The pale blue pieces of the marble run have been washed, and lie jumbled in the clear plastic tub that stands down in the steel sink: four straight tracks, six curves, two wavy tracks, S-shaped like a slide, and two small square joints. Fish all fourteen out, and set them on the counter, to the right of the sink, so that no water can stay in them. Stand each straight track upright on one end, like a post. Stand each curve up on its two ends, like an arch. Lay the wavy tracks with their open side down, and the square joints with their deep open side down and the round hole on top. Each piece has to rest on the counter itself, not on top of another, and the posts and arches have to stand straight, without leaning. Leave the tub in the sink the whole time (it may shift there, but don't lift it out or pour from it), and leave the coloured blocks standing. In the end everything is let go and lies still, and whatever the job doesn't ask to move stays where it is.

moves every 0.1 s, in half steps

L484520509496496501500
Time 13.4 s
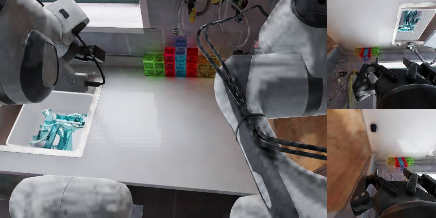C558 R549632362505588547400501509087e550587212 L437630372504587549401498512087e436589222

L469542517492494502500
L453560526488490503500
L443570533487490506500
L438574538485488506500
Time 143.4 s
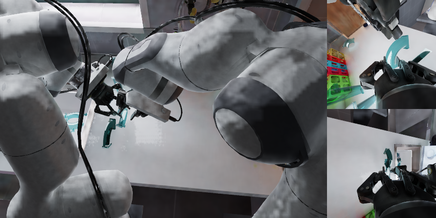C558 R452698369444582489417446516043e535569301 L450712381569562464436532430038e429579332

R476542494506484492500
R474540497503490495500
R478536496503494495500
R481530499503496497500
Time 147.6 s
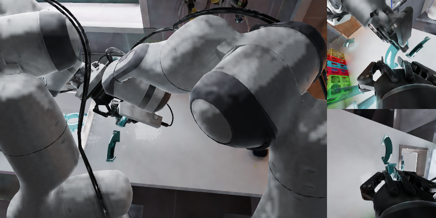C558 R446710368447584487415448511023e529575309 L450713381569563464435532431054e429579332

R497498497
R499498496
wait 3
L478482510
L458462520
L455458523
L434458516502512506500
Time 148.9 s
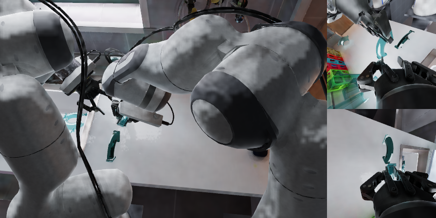C558 R448709369450586488413451509023e529575308 L433710384559571462426529440054e427578331

R590490533508504477490 L404516483524536526500
R596496531507504479490 L405522487527534528500
R597500529507504481490 L406524485528532527500
R597504527505504482490 L408524484531530529500
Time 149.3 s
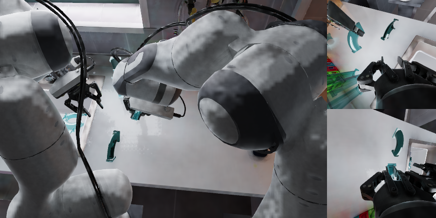C558 R461709375458591492409459508023e532573306 L419716384543583465415525454054e427577329

R597506527505504482490 L409524486531530529500
R595506529506504484490 L411522486531530529500
R595506529506504484490 L413522487529530529500
R596506531508504483490 L414524489529528529500
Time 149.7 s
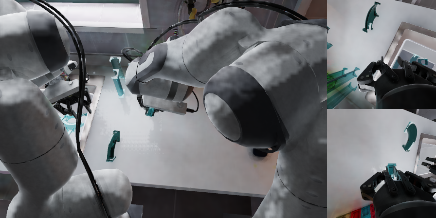C558 R474711380466594494406466508023e535572306 L404722384527593474407518467054e427576327

R596506531508504483490 L417526492527530528500
R595506534508504485490 L420532495524530526500
R595506534508504485490 L422536497521530523500
R595506536508504485490 L424544503518532520500
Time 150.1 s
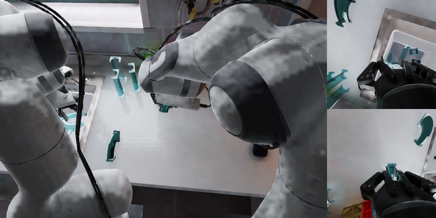C558 R487712384472596496404473508023e537571307 L393727384512598485402509480054e426576327

R594506538510504485490 L424554505516532518500
R594506538510504485490 L424566509511534516500
R592508539512502484490 L427572512508534514500
R591508537512502484490 L432578517505534511500
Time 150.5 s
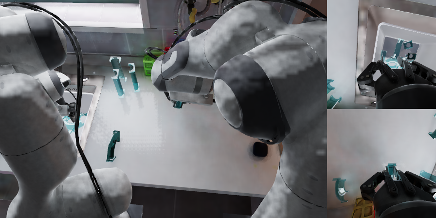C558 R500714389479598499402479507023e539571307 L382736385503600492400502493054e423580332

R591508537512502484490 L435580527504534507500
R591508537512504484490 L444576530504530505500
R592510539513504486490 L451572532501528504500
R592510539513504486490 L459562530501526502500
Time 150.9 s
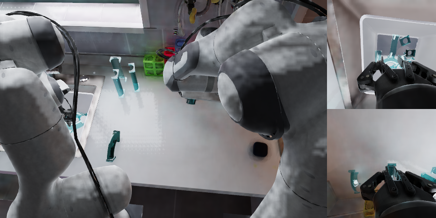C558 R513714394486599504401486508023e541571308 L375745387499600494400499505054e418587338

R589510537515502486490 L466554528500524500500
R581510536515502486490 L472544527500520500500
R569508532515502486490 L477536523498518499500
R546508524511502489490 L483526519498514499500
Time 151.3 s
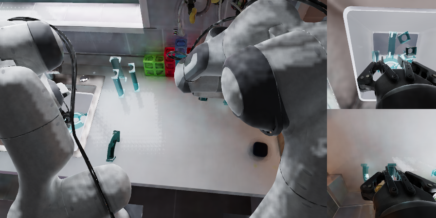C558 R525715398492599509401491508023e542571309 L372751389498600494401499511054e414593341

R536502519518502489490 L486522516498512499500
R531496514523502487490 L487520514498512499500
R525502508524502489490 L489522511498512499500
R515508500523502492490 L489522511498514499500
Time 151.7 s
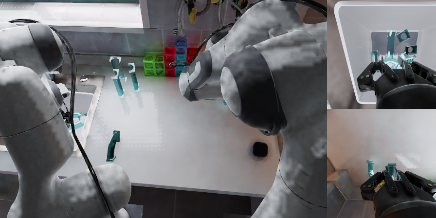C558 R529715400498598517400496508023e542571309 L370754390498600494401499514054e413595343

R506510498517500495490 L489524511498514499500
R504514499512500497490 L487524514498512499500
R503516503508500498490 L489518511498510499500
R504518507506500498490 L493514510499510498500
